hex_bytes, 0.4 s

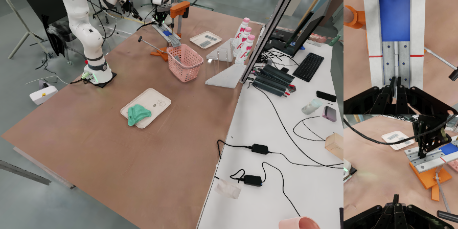R -233 632 1450, 70 71 10, 14 0 -99, 0. L -65 642 1390, -1 100 0, -87 -1 -50, 7. Camera 858, 4 81 58, 100 -5 0

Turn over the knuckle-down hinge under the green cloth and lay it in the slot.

85481885E81F8087DAFF97EC7F676180F7FC7CBC00
